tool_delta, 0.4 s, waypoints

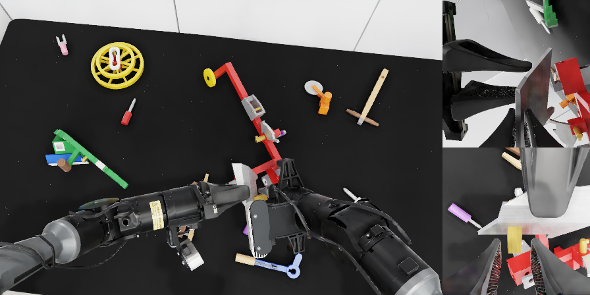R 78 678 172, -39 83 39, -14 -47 87, 23. L 31 663 174, 95 20 25, -30 86 41, 6. Camera 800, 0 93 36, 100 0 0

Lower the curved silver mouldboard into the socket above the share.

R500498480502499501500 L500500501500500499494
